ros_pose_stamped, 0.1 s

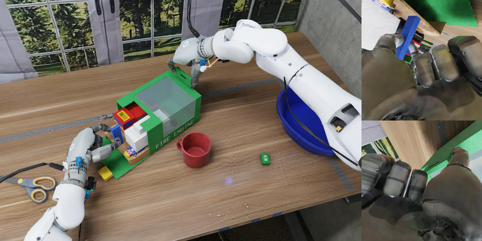R 719 -156 155, 21 -22 -95, -89 -44 -10, 66, tips -65 -125 235, -64 -208 236, -23 -143 136, -2 -144 133, 17 -151 126. L 609 96 82, 31 -73 -61, 92 40 -1, 8, tips -73 154 215, -73 170 216, -45 148 126, -24 150 123, -4 157 116. Camera 39 67 852, 59 -17 -79, -28 -96 0
right_pose: {position: {x: 0.7194, y: -0.1556, z: 0.1555}, orientation: {x: 0.834, y: -0.530, z: 0.150, w: 0.034}}
right_gripper: {position: 0.0664}
right_thumb: {thumb_x: -0.0646, thumb_y: -0.1249, thumb_z: 0.2351}
right_index: {index_x: -0.0638, index_y: -0.2078, index_z: 0.2358}
right_middle: {middle_x: -0.0231, middle_y: -0.1425, middle_z: 0.1362}
right_ring: {ring_x: -0.0021, ring_y: -0.1440, ring_z: 0.1330}
right_little: {little_x: 0.0172, little_y: -0.1507, little_z: 0.1256}
left_pose: {position: {x: 0.6086, y: 0.0959, z: 0.0816}, orientation: {x: 0.490, y: 0.750, z: -0.247, w: 0.369}}
left_gripper: {position: 0.0085}
left_thumb: {thumb_x: -0.0726, thumb_y: 0.1535, thumb_z: 0.2149}
left_index: {index_x: -0.0731, index_y: 0.1704, index_z: 0.2164}
left_middle: {middle_x: -0.0450, middle_y: 0.1482, middle_z: 0.1258}
left_ring: {ring_x: -0.0239, ring_y: 0.1502, ring_z: 0.1232}
left_little: {little_x: -0.0044, little_y: 0.1571, little_z: 0.1160}

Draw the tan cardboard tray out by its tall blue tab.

right_pose: {position: {x: 0.7349, y: -0.1939, z: 0.1565}, orientation: {x: 0.826, y: -0.540, z: 0.157, w: 0.040}}
right_gripper: {position: 0.0221}
right_thumb: {thumb_x: -0.0645, thumb_y: -0.1248, thumb_z: 0.2351}
left_pose: {position: {x: 0.6033, y: 0.1170, z: 0.0784}, orientation: {x: 0.486, y: 0.755, z: -0.243, w: 0.367}}
left_gripper: {position: 0.0000}
left_thumb: {thumb_x: -0.0723, thumb_y: 0.1536, thumb_z: 0.2148}
left_index: {index_x: -0.0730, index_y: 0.1701, index_z: 0.2162}
left_ring: {ring_x: -0.0239, ring_y: 0.1503, ring_z: 0.1231}
